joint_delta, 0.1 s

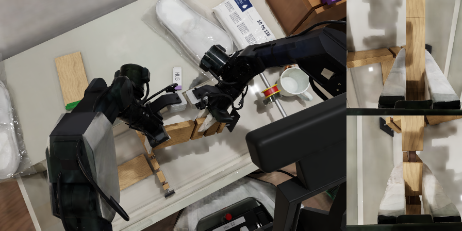R joints 30 134 -105 30 33 -59, 328 3 15, -32 66 -68, 91 4 -40, 18. L joints -25 123 -110 55 -14 63, 339 105 51, -38 -30 -88, -91 -4 41, 18. Camera 251 119 762, 17 -7 -98, -40 -92 0

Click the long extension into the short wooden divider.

R499499505497497500482 L498495509495501498482
